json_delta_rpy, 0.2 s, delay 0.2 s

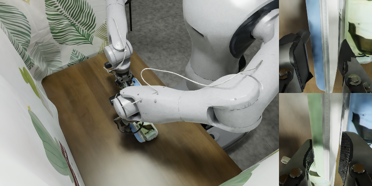R 361 -133 96, -5 0 -100, -100 -3 5, 29. L 432 62 97, -6 -17 -98, -100 1 6, 28. Camera 587 410 873, -28 -50 -82, -87 50 -1

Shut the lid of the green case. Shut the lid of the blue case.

{"right": {"position": {"x": -27.1, "y": -1.4, "z": -1.6}}, "left": {"position": {"x": -28.0, "y": 0.4, "z": -2.0}, "rotation": {"roll": -0.1, "pitch": 0.1, "yaw": 0.1}}}
